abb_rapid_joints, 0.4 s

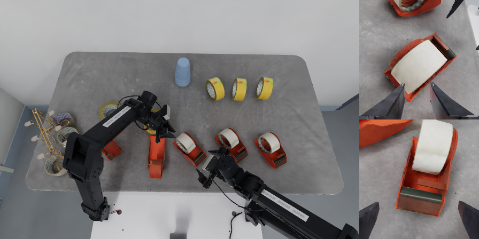R joints 46 51 21 -12 2 -12, 194 -111 81, 51 51 -69, 80 -59 15, 86. L joints -25 111 83 -51 48 53, 305 22 106, -21 -73 -65, -95 0 31, 26. Camera 0 1 907, 42 -1 -91, 1 -100 1
T_ROB_R: MoveAbsJ [45.9,50.7,20.7,-11.9,1.5,-12.1], vmax, fine, tool0;
T_ROB_R: g_MoveTo 85.6;
T_ROB_L: MoveAbsJ [-24.9,111.1,82.7,-50.7,47.6,53.0], vmax, fine, tool0;
T_ROB_L: g_MoveTo 26.2;

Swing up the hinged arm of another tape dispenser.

T_ROB_R: MoveAbsJ [46.6,48.1,17.1,-9.1,3.9,-0.8], vmax, fine, tool0;
T_ROB_R: g_MoveTo 86.9;
T_ROB_L: MoveAbsJ [-24.9,110.8,82.2,-49.4,48.3,52.9], vmax, fine, tool0;
T_ROB_L: g_MoveTo 26.6;
